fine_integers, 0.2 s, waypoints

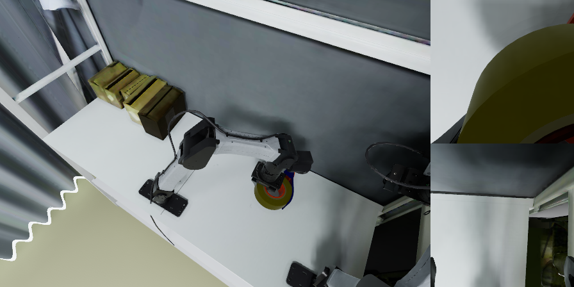R 274 -350 309, 50 -1 -87, 2 -100 2, 98. L 201 -12 85, -6 8 -100, 2 -100 -8, 41. Camera -173 -26 851, 49 28 -83, 49 -87 0
27383,-35007,30879,30232,341,8017,9820,20127,-1216,8483,-30608,-295,855,4057

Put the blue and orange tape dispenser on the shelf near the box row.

27384,-35005,30884,30232,340,8021,9820,20305,-1200,9431,-30961,-268,534,0
